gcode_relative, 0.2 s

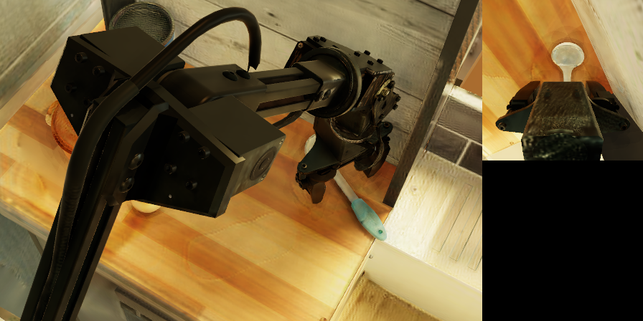R 365 -41 25, 0 1 -100, 90 -44 0, 56. Camera 30 -159 645, 41 29 -87, 57 -82 0

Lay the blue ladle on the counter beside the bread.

G91 G1 X1.7 Y-0.3 Z-6.2 A0.0 B0.0 C0.0 S51.9
